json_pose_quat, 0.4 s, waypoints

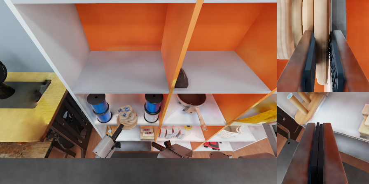R 261 -85 -45, 53 64 -55, 45 -76 -46, 0. L 342 100 6, 87 -49 -1, -1 0 -100, 9. Base. Camera 62 0 660, 64 0 -77, 0 -100 0
{"right": {"position": [0.261, -0.085, -0.045], "rotation": [0.317, -0.870, -0.129, -0.354], "gripper": 0.000}, "left": {"position": [0.342, 0.100, 0.006], "rotation": [0.353, -0.358, 0.612, -0.611], "gripper": 0.009}, "base": [0.000, 0.000, 0.000]}

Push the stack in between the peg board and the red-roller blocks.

{"right": {"position": [0.260, -0.085, -0.045]}, "left": {"position": [0.333, 0.099, 0.015], "rotation": [0.353, -0.357, 0.612, -0.611], "gripper": 0.000}, "base": [0.000, 0.000, -0.001]}
